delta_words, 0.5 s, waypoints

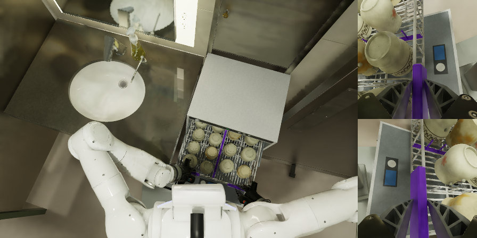R 280 1231 43, -40 77 50, 29 -41 87, 17. L 64 1238 116, 57 82 8, -30 30 -91, 18. Camera 1135, -1 95 31, 100 1 0

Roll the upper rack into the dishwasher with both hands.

R right 33 up 1 away 99 tipaway 12 cw 1 tipright 6 close 4 L right 37 up 3 away 96 tipaway 16 ccw 5 tipleft 7 close 4
